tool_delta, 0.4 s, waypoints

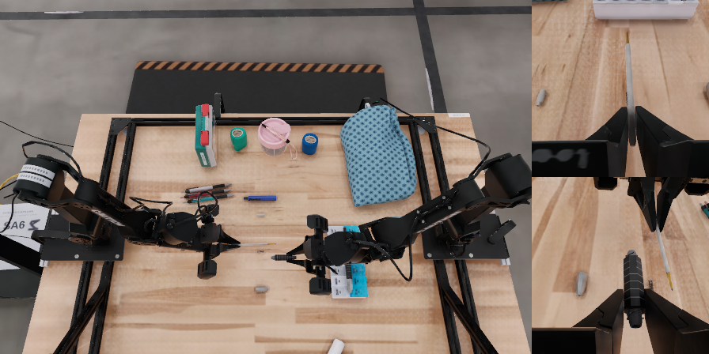R 51 935 227, -83 56 5, 0 -8 100, 13. L -90 979 271, 86 51 1, 1 -1 -100, 3. Camera 1044, -1 90 43, 100 1 0

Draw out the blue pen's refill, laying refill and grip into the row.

R500500500500500500487 L475449535501499500497
